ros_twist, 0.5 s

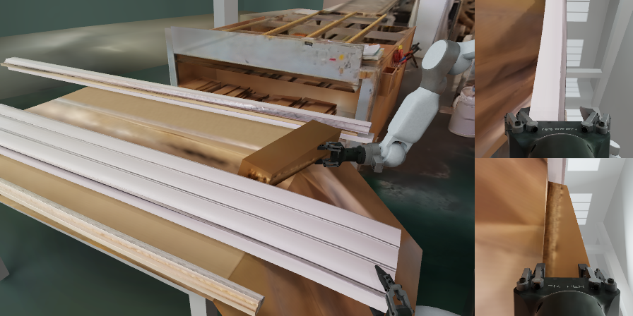R 580 -183 31, 85 52 0, 0 -1 100, 49. L 261 264 27, 63 -78 0, 0 -1 100, 83. Camera 261 825 626, 46 -73 -51, -85 -53 0

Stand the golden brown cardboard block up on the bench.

right_twist: {linear: {x: -0.001, y: -0.002, z: -0.005}, angular: {x: -0.01, y: -0.01, z: 0.00}}
right_gripper: {position: 0.067}
left_twist: {linear: {x: -0.001, y: 0.002, z: 0.001}, angular: {x: 0.00, y: 0.00, z: 0.01}}
left_gripper: {position: 0.035}
